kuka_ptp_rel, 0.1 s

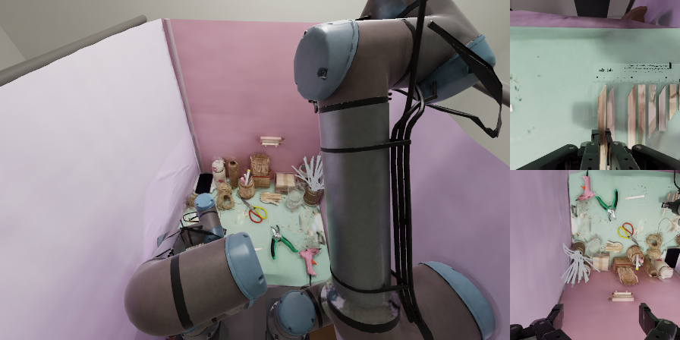R joints -73 -77 -48 -120 81 18, 370 -237 720, 46 -2 -89, 3 100 -1, 88. L joints -67 -81 -147 -42 90 28, 325 162 39, 0 0 -100, 8 100 0, 9. Camera -127 -34 987, 70 0 -71, 2 -100 1

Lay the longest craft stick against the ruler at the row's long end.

R: GRIP(87.6)
L: PTP_REL {A1 -0.05, A2 -0.75, A3 -0.20, A4 0.94, A5 0.00, A6 -0.04}
L: GRIP(0.0)
